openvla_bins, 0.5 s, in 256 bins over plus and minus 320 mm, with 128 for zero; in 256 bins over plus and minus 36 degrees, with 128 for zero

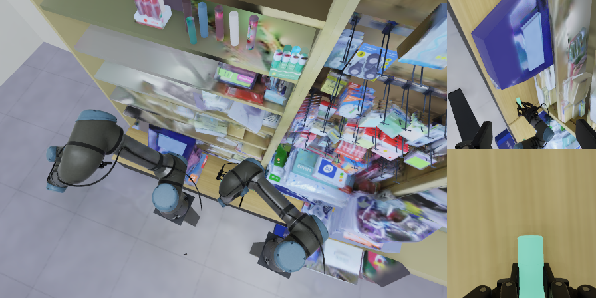R 18 268 1899, -16 30 94, 40 -85 34, 27. L -628 42 1371, 58 4 81, 45 -85 -27, 88. Camera 1875, 0 -37 -93

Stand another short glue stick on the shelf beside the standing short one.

129 125 120 128 128 128 0 128 128 128 128 128 128 255
